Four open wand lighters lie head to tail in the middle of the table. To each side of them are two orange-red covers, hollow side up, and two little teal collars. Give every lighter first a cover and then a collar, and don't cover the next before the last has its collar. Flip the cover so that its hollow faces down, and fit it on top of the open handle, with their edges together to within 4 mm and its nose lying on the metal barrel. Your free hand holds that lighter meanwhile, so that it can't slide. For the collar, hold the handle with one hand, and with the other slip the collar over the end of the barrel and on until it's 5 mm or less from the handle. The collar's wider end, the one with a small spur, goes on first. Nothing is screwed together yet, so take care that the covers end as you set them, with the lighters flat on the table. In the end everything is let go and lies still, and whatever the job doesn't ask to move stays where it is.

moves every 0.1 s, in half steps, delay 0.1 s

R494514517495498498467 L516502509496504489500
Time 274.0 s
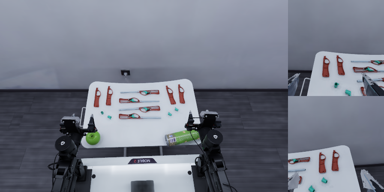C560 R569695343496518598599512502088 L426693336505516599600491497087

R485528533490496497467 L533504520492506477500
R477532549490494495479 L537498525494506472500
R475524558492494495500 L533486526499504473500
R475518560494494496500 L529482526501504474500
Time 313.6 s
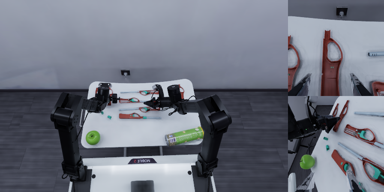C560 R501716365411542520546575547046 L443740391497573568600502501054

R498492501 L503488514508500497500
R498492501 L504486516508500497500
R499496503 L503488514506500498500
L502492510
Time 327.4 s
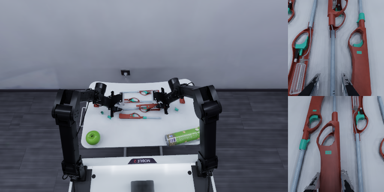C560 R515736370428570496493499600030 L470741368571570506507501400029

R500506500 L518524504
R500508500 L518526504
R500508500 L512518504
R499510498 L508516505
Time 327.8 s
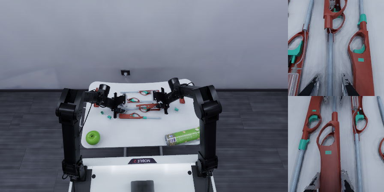C560 R515736370428570496493498600030 L473744368571570505507500400029

R501512497 L508518505
R501512497 L508518504
R501514497497500499490 L503514503
R501516497 L500510504
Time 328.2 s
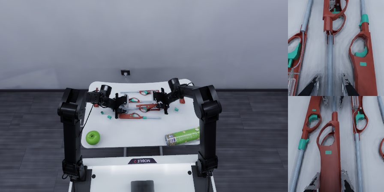C560 R515736370428569496493498600030 L475745368571570505507500400029

R501518497 L497510503
R500518500 L497508503
R502516499 L499508503501498504477
R501512497 L499506503501500502477
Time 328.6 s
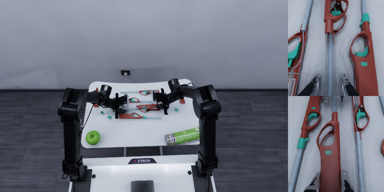C560 R515738370428570496493499600030 L475746369571570506508501400018

R502510499 L500504500501500502489
R502510499
R502508499
R502508499
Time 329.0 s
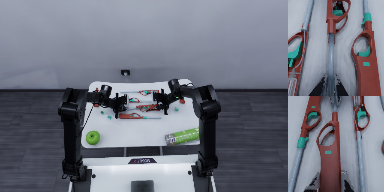C560 R515738370428570496493499600030 L475746369571570506508501400008

R502506499
R500504500
hold
hold
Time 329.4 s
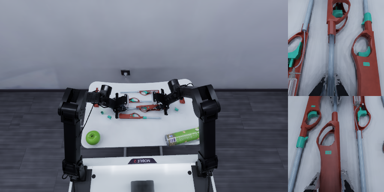C560 R515739370428570496493499600030 L475746369571570507508501400008

hold
R502512499501502497490
R502520499
R501516502
R499510503
R499510503
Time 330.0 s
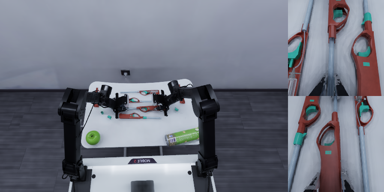C560 R515742370429570496493498600030 L475746369571570507508501400008

R498510501
R498510501
R498504501
hold
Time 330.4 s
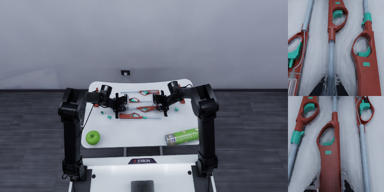C560 R515744370429570497493498600030 L475746369571571507508501400008

hold
hold
R500500500498502501517
R500500500498502501517
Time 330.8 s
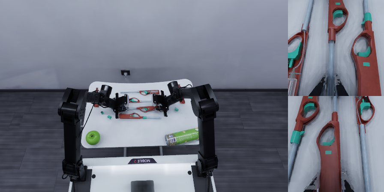C560 R515744370429570497493498600031 L475746369571571507508501400008

R500500500500500500513
hold
hold
hold
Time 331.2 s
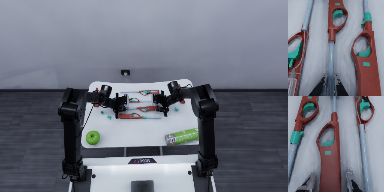C560 R515744370429570497494498600045 L475746369571571507508501400008

hold
R497506499
R494510500
R492514501
R492508503
R497502503
R500500504
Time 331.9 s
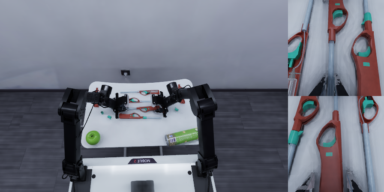C560 R514746370429570496493499600045 L475746369571571507508501400008

hold
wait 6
R500500500500500500471 L500500500500500500520
R500498500500500500471 L500500500500500500520
R500500500500500500482 L503498501499500498513
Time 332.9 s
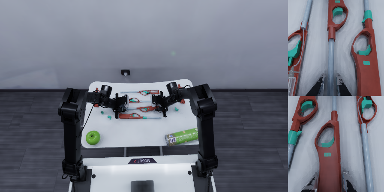C560 R514746370429570497493498600032 L474747369569572506508501400019

R500500500500500500487 L504494505
R500500500500500500487 L504494505
R500500500500500500487 L504494505
L504494505
L497472503
L488450502
L466442495505510507500
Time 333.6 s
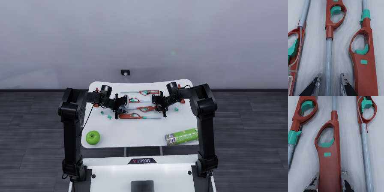C560 R514746370429570497493498600030 L473745368569572505508499400026

L449446489509518518500
L437472480510524528500
L434488477511526534500
R500502500499500503490 L436496477511530534500
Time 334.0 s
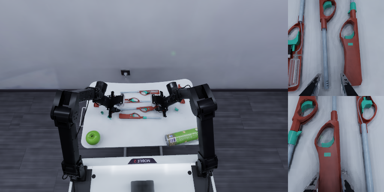C560 R514746370429570497493498600030 L465739365560580500498502400026

L435494479511530534500
L458492490508520521500
L462492490505518519500
R500502500 L463492492505518519500
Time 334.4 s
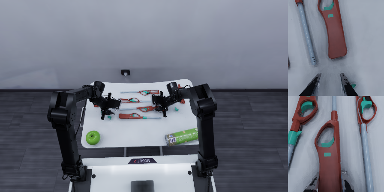C560 R514746370428570496494499600030 L454740360543590494481503402026

L460492491507518519500
L471492498507512512500
L478492498503510509500
L480492497503510509500
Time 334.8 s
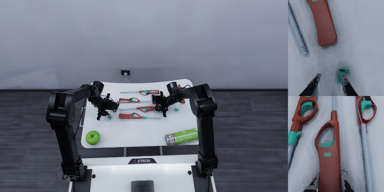C560 R514746370428569496494499600030 L449739359534594492472502404026

L480492497503510509500
L481492501505508509500
L480494499503508509500
L480494499503508509500
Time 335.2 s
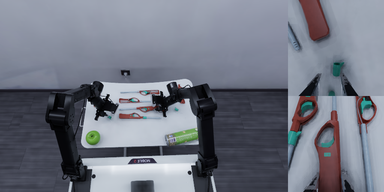C560 R514746370428569496494499600030 L446739357528596491467501406026

L482492498503506508500
L487492500503504503500
L492492503
L497492503
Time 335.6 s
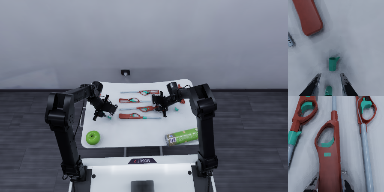C560 R514746370428569496494499600030 L444739356524597490464499407026

L497494503
L497494503
L498492505
L498494505
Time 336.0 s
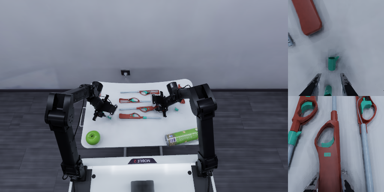C560 R514746370428569496494499600030 L444739356524597490463500407026

L499498503
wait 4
L502510499500502500500
L505522496500506500500
L505522496
L506524493
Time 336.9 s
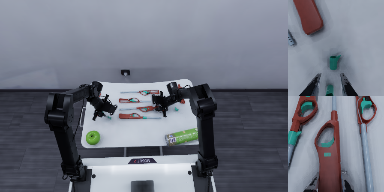C560 R514746370428569496494499600030 L444740357524597491462501407026

L504522494
L506524493
L506524493498502501500
L507522495
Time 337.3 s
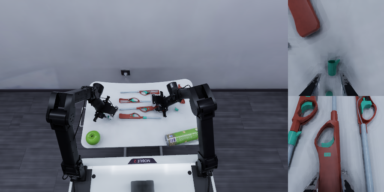C560 R514746370428569496494499600030 L444743356524597491461501408026

L504522494
L504520494
L504516494
L502510495
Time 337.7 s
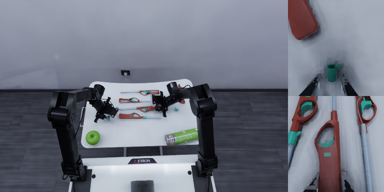C560 R514746370428569496494499600030 L445746356524597491460501408026

L502508495
L502506495
L502506495
L502506495
L500506496
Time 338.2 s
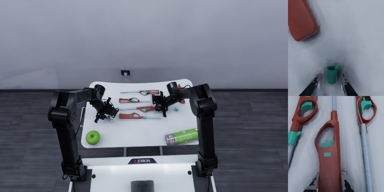C560 R514746370428569496494499600030 L445746356524597491460501408026

L501504497
hold
hold
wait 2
L500500500500502500479
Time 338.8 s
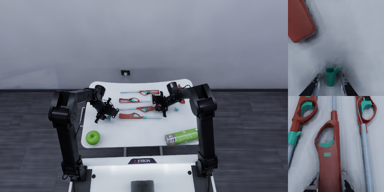C560 R514746370428569496494499600030 L445747356524597490460501408026

L500500500500502500479
L500500500500502500490
L498500501500500500494
L498500501500500500494
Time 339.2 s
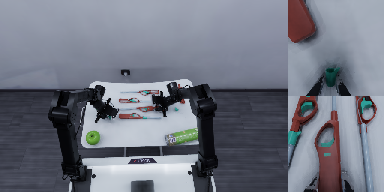C560 R514746370428569496494499600030 L445747356524597490460500408013

L500500500500500500494
L501480502
L501462504500498500490
L511460517500484500490
L522468530502472499490
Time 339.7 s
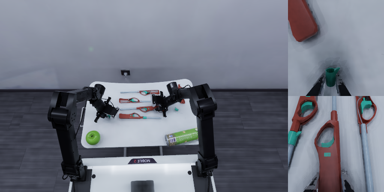C560 R514746370428569496494499600030 L446744356524597490461500408013

L528486536500464500490
L530496536500462500490
L519502523499472498490
L516506520499474498490
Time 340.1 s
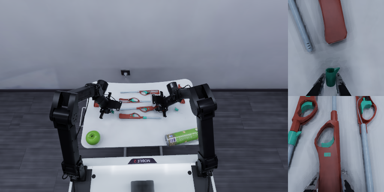C560 R514746370428569496494499600030 L451742363524597496481501402013

L515508522499474498490
L519508523501474497490
L514504516502482499490
L511504513502486499490
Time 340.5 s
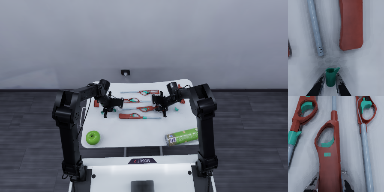C560 R514746370428569496494499600030 L453743365525597498493500400013

L508508510500486500490
L506510511500484500490
L507510512502484499490
L509510512502484499490
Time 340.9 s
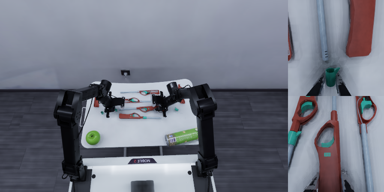C560 R514746370428569496494499600030 L454745367525597501503500400013

L507508508502490499490
L503504503
hold
hold
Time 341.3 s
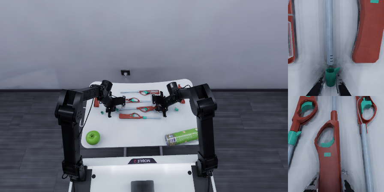C560 R514746370428569496494499600030 L455746368525597502506500400013

hold
L503500501
L506502500500498500490
L511502500
L511502500
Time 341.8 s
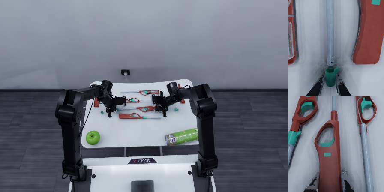C560 R514746370428569496494499600030 L456746368525597502507501400013

L511500502
L512498504
L512500504
L512500504
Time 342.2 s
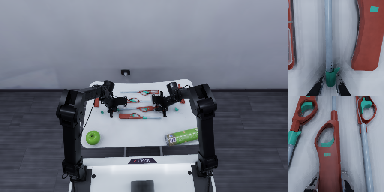C560 R514746370428569496494499600030 L457747367524597502508500400013

L514498503
L516498503
L510498503
L507498502
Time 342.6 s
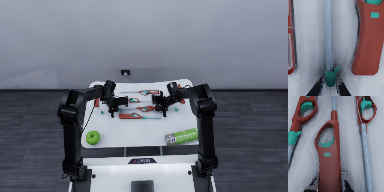C560 R514746370428569496494499600030 L459747368524597502507500400013

L505498502
L503498503
L503498503
L503498501
hold
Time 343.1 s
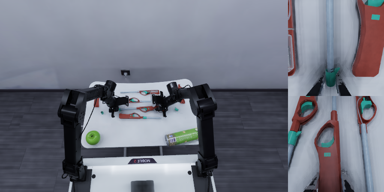C560 R514746370428569496494499600030 L459747368524597502507501400013

hold
hold
hold
L513498501
L527498503
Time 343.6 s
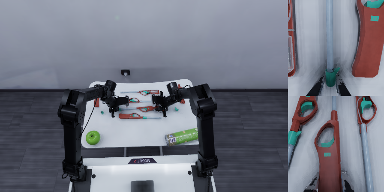C560 R514746370428569496494499600030 L460747368525597502507501400013

L539500503
L543500501
L543500501
L543500501
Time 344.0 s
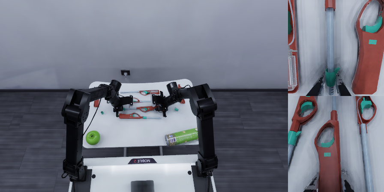C560 R514746370428569496494499600030 L468746369526597502507501400013

L544500503
L544500503
L539500503
L530500502
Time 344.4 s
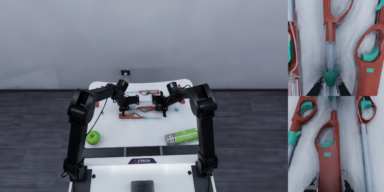C560 R514746370428569496494499600030 L477746369526597502507501400013

L524500502
L513500501
L511500500
L511500500
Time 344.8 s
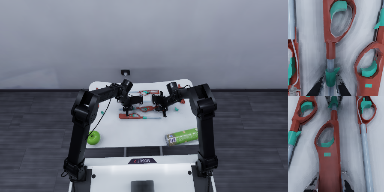C560 R514746370428569496494499600030 L481746370525597502507500400013

L513500501
L515500501502500499490
L513500501
L513500501
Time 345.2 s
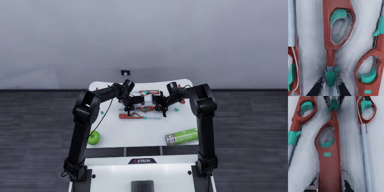C560 R514746370428569496494499600030 L483747370526597502507501400013

L511500502
L505500502
hold
hold
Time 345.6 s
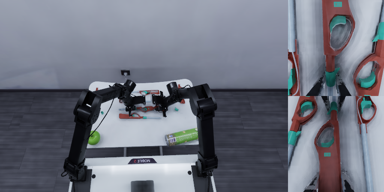C560 R514746370428569496494499600030 L484747370526597503507501400013

hold
L501500502500500500520
R500498500499500498490 L501500502500500500520
R500498500499500498521 L500500500500500500516
R500498500499500498521
R497494499500500500515
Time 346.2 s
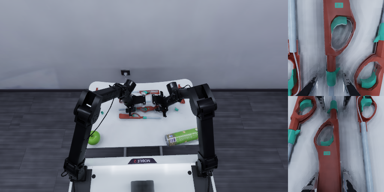C560 R514746371429571497494498600041 L485747370526597503507501400031

R496496495
R496496495
R494496496
R494496496
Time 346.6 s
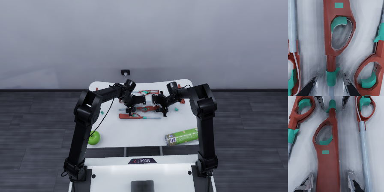C560 R514746371429571497494499600049 L485747370526597503507501400032

R497486499 L498490501
R499478503 L499482503
R500458506 L499462503500498500500
R500440511504504505500 L501444504501496497500
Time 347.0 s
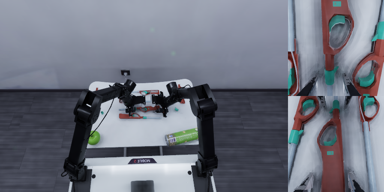C560 R514745369431572495494501600049 L484746369525597502507500400032

R514442520504518505500 L502436506496488489500
R529454526502532506500 L501440504491480480500
R540476532501540504500 L500454500486474473500
R540484539504544505500 L501462502485472471500
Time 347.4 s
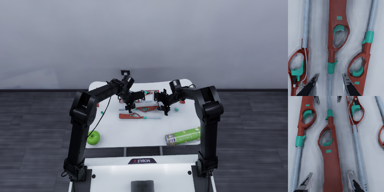C560 R518738371430572504506501600049 L485736370533595501515495401032

R538488539506544504500 L503470501485472471500
R539488541506544504500 L507470502487474471500
R539488543506544504506 L506470504487472471500
R540488541507544506506 L507470506487472471500
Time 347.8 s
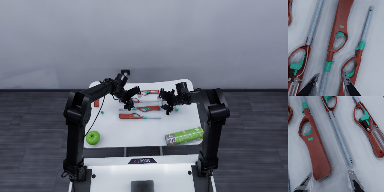C560 R526738375435572522533501594050 L485732370548588499531482407032

R540486541507544506500 L505470507489472470500
R541486542508544504500 L505468507489472470500
R541484542508544504500 L505468509488472468500
R542486540508544504500 L505468509488472468500
